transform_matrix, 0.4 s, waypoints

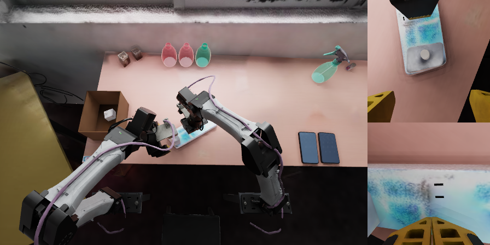R 311 0 50, -11 14 -98, 51 -84 -18, 0. L 242 112 127, 19 -47 -86, -92 -40 1, 71. Camera 51 36 852, 34 -1 -94, 0 -100 1
right matrix: 0.851 0.514 -0.106 0.311 0.525 -0.839 0.145 0.000 -0.015 -0.179 -0.984 0.050; gripper: 0.000
left matrix: 0.353 -0.916 0.192 0.242 -0.787 -0.402 -0.468 0.112 0.506 0.014 -0.862 0.127; gripper: 0.071

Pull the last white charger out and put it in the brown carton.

left matrix: 0.348 -0.914 0.207 0.254 -0.778 -0.405 -0.481 0.092 0.523 0.007 -0.852 0.120; gripper: 0.072
